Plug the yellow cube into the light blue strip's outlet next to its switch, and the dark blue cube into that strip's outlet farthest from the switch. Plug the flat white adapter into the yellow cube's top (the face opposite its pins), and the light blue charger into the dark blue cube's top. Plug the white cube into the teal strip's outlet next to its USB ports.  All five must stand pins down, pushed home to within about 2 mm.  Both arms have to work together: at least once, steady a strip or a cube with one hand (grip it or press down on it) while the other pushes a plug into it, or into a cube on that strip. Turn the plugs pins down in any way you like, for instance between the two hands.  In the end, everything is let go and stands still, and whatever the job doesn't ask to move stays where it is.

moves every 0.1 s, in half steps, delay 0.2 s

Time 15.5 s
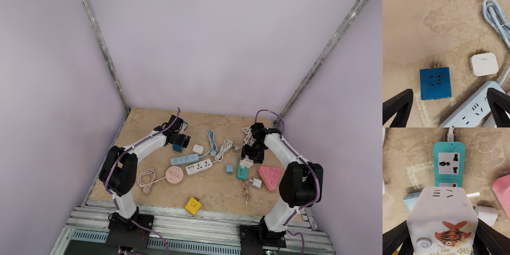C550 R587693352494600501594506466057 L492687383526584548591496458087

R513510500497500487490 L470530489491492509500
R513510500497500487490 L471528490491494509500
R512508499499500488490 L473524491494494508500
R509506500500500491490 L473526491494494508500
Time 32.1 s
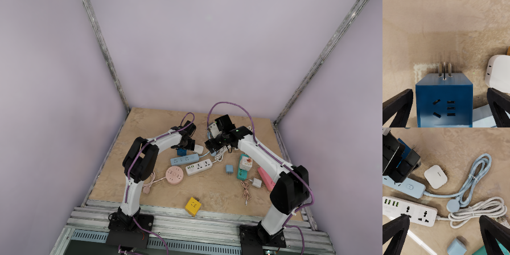C550 R537675369476588542580494559083 L496706382504594535599500489087

L491514496
L497508496
L501504498
hold
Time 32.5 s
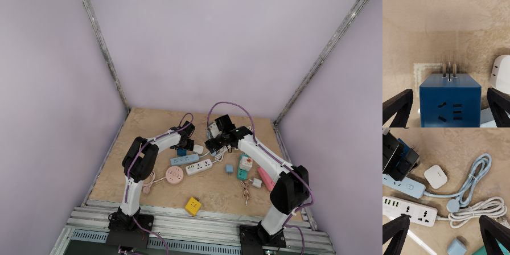C550 R537675369476588542580494559083 L495707382504594534600500490087

hold
hold
L500498500500500500460
L500498500500500500460
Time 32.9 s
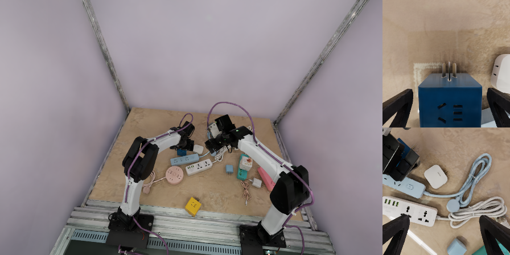C550 R537675369476588542580494559083 L495708382504594534599499490087

L500498500500500500460
L500498500500500500460
L500500500500500500460
L500498500500500500460
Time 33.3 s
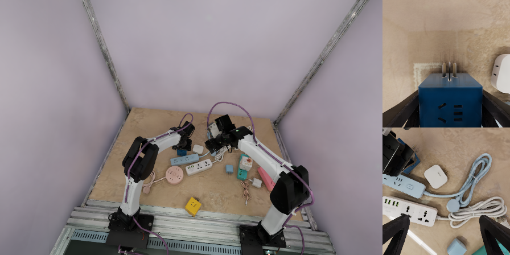C550 R537675369476588542580494559083 L495708382504594534599499490060

L493492487496500503490
L486486475490500506490
L488452470486496502490
L494418463482492496490
R464484509513482511500 L501390467477474475490
R426468519525462521500 L510372476477456453490
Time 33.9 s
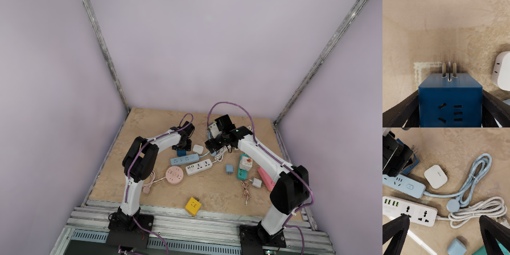C550 R537675369476588542580494559083 L494707380503595530599500490060

R378450515541436534500 L496382471463432435490
R343436506555414543500 L481398462452416427490
R333436481561406544500 L473410455440406423490
R335430463565404544500 L476416450434402422490
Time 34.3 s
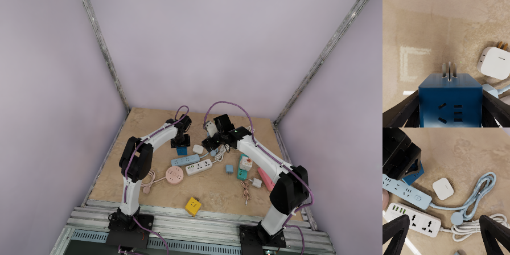C550 R528672371463581545571493570083 L493697377515597518598484510060

R357444460555420537500 L485410445428402421490
R377454461547434530500 L491406442423404421490
R410476475532456521500 L487402449427414428490
R436508486519472512500 L484402456433422433490
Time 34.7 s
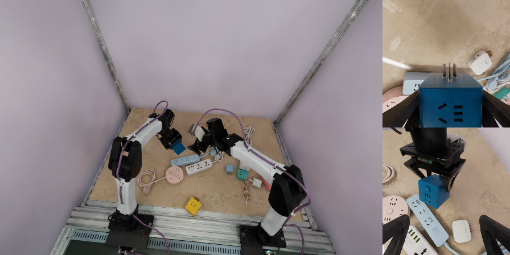C550 R506667367433562540539484591083 L486690374541591503572466561060

R465524494508484506500 L486416466450442448490
R483524498503490504500 L489428472466458461490
R492510498503494504500 L504440475480478472490
R495506497503494504500 L512450477488488479490
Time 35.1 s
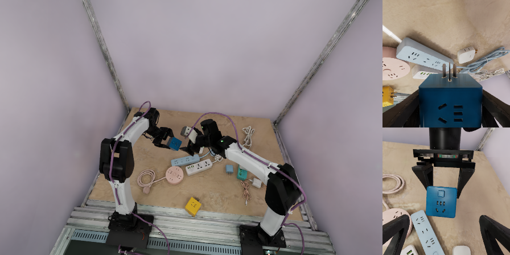C550 R496665365424555536528478593083 L480683372562579500535473590060

R496506496503494504500 L513456478493494483490
R496506496503494504500 L513458478494496486490
R497508496 L512460481497496487490
R499508497 L510460480497498487490
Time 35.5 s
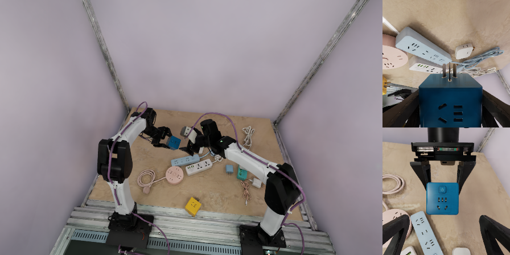C550 R495665365423554535527477593083 L480681371566575500527476593060

R500504500 L508464484498498490490
L506474487499498493490
R502504501 L503490495
R504506502
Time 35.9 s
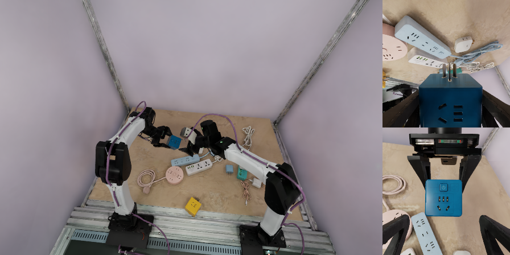C550 R495666364422552534525477594083 L481676369569572500525476594060

R504506502 L499506502
R504504502 L499508502
L499508502
L499508502
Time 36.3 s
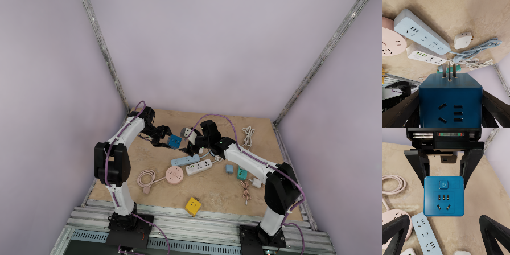C550 R495666364422552534525477594083 L481675369570571500524476594060

L498506504
L500504504
L500504504
L498504504
L499504502
R487504509502502501500 L499504502
R474508521506504501500 L499504502
R455524527506502501500 L499504502
R438532530504502500500 L499504502
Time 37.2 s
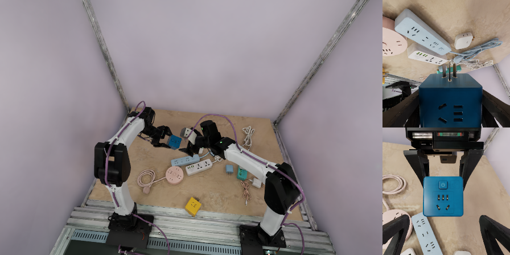C550 R495667365422553534525477594083 L481675369570571500524476594060

R438514525505500503500 L499504502
R445492521509500504500 L499504502
R467470517510502507500 L499504502
R478458518512504508500
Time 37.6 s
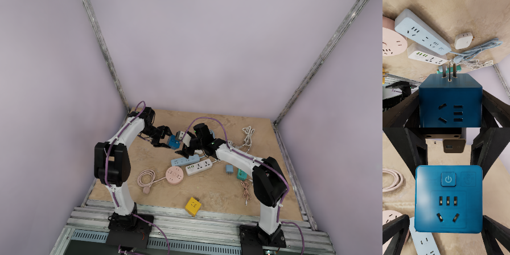C550 R489678367424556531523479595083 L481675369570571500524476594060

R484458514510504507500
R485462513508504506500
R486464511508504506500
R486464511508504506500
